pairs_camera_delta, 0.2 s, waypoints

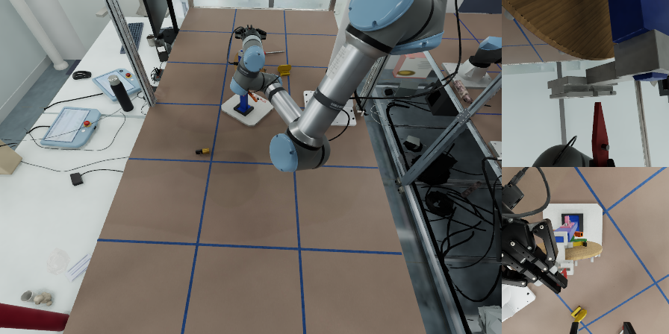R -58 -704 1032, 12 41 90, -78 -53 35, 45. L -6 -603 1115, -7 -73 68, -100 0 -10, 13. Camera 1006, 0 -57 -82

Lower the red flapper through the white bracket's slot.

R: position x=+0 y=+0 z=+1 grip=-1 | L: position x=+2 y=+3 z=+5 rotation rx=+0.0 ry=+0.2 rz=-0.3 grip=-13
